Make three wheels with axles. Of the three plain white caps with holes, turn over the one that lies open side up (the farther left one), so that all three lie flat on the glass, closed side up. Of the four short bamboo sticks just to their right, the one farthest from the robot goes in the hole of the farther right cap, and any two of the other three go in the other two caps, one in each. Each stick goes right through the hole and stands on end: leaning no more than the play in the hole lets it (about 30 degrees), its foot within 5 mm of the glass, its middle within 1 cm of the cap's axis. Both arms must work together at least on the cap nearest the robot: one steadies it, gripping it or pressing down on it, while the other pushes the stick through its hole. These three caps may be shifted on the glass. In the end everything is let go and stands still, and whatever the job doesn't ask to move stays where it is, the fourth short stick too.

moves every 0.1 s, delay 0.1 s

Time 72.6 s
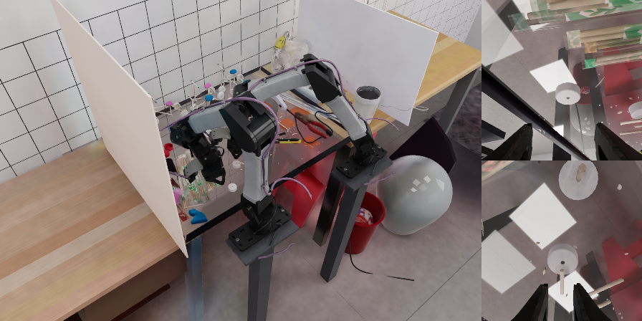C547 R494757496495600499506501600017 L482751466534594506479501598044

R507504501501500497500
R504501501
R504501501
R504501500
R504501500
R504501501
R504501500
R504501500
R504501501
R504501501
R504501500
R504501500
R505503500
R506506500
R506507500
R504507501
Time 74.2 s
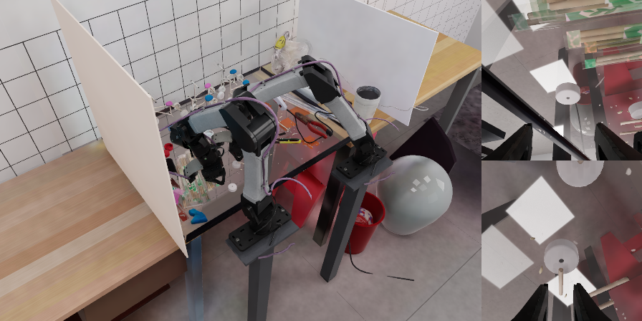C547 R497760496498600500506500600017 L482751466534594506479501598044

R502507500
R501505500
R501505501500501502500
R500505501
R501505501
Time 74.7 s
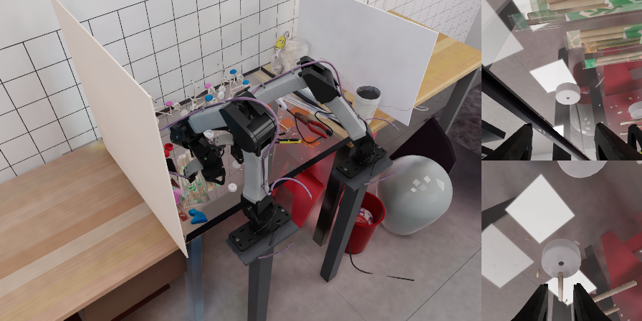C547 R498763496499600500506500600017 L482751466534594506479501598044

R498502501
R497501501
R498502501
R499503501
R500504501
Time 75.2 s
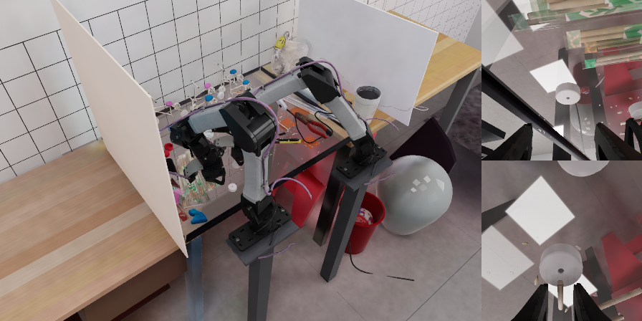C547 R498765496498600500506500600017 L482751466534594506479501598044

R500505500
R500506501
R501505501
R502505500
R500500500
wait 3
R498499500
R498498500
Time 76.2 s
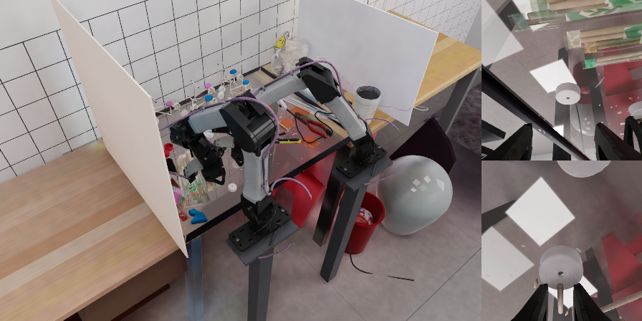C547 R498766496497600500507500600017 L482751466534594506479501598044

R499498500500500501495
R500498500500500501495
R500499500500500500493
R500499500500500500494
R500498500500500500495
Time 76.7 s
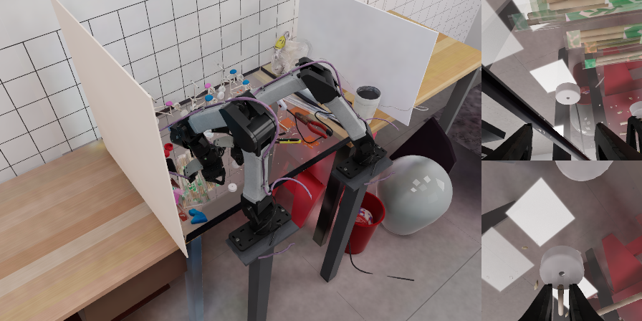C547 R497766496497600501507500600010 L482751466534594506479501598044

R500498500500500500495
R500498500500500500495
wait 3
R501490500500500501506
R502482501
R504477501499498509500
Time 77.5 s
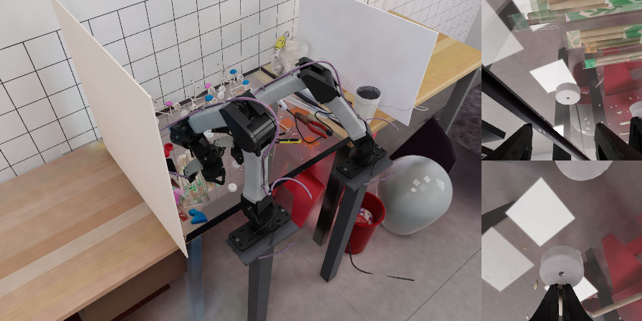C547 R497766496497600501507500600003 L482751466534594506479501598044

R504472501499496517500
R504469502498495523500 L490491508500500500513
R496468503498494526500 L481482515501500500513
R488473503498494525500 L477478518500500500507
R487479503497494526500 L495490522498500497500
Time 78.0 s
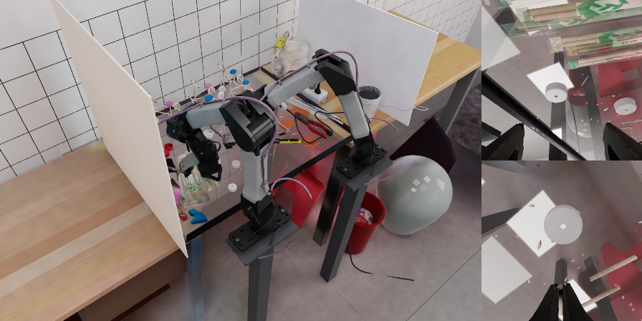C547 R504760496485599500504500600003 L476747470530595509479498598056

R489482503497493528500 L515501525496501495500
R489483502497494523500 L520506519496500494500
R485479501498493526500 L524508524497499495500
R482476501498493530500 L524509528498497496500
R488478501497492532500 L527512534498497497500
